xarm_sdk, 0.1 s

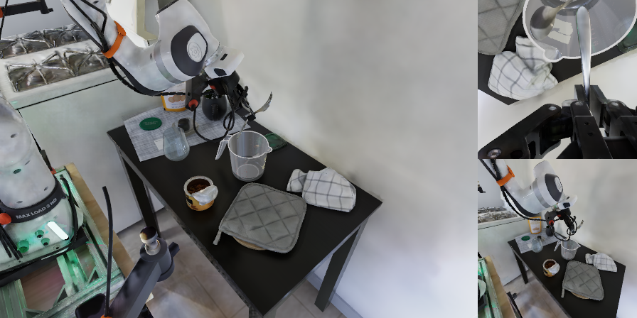R 555 -135 230, 46 -27 -85, 55 84 3, 6. Camera 86 -670 691, 47 59 -66, 78 -63 -1
arm.set_servo_cartesian([555.1, -134.9, 229.8, 178.2, 31.9, 145.9])
arm.set_gripper_position(61)

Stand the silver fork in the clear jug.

arm.set_servo_cartesian([572.3, -138.4, 224.9, 179.7, 33.1, 146.7])
arm.set_gripper_position(0)
